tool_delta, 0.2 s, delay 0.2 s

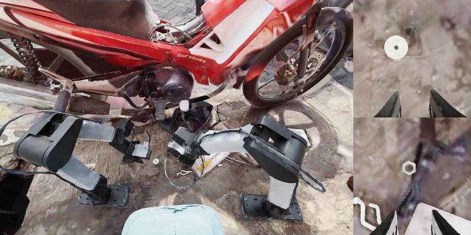R 11 750 264, -24 97 10, 50 3 86, 33. L -200 761 269, 43 90 -12, -17 -6 -98, 28. Camera 834, -3 83 56, 100 4 0

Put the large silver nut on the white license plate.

R530494514498512499501 L502510503497503500501
